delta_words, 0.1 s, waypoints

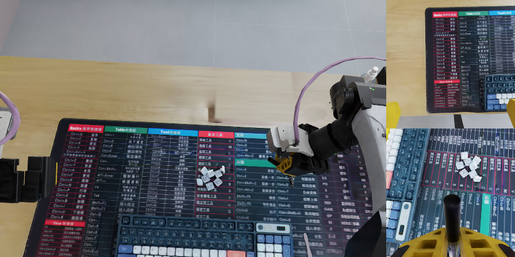R 193 691 289, -60 79 -7, -10 1 100, 9. L -279 539 212, 4 88 47, 100 -2 -5, 94. Camera 852, 1 88 47, 100 -1 0

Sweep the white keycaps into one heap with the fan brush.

R right 3 up 9 near 6 tipright 1 close 9 L right 0
